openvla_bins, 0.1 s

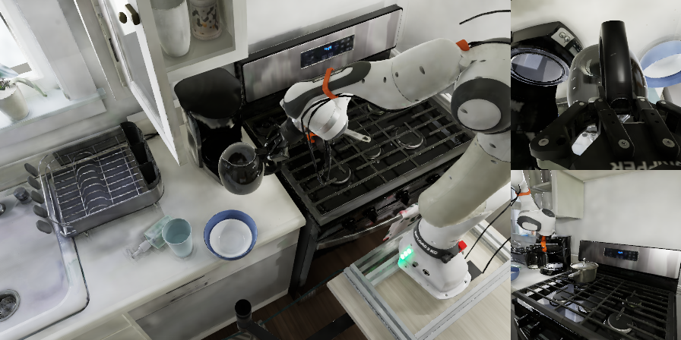R 31 -46 1259, -62 55 56, 14 78 -61, 29. Camera 1180, 0 -59 -81

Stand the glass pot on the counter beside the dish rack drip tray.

116 131 121 128 129 128 0
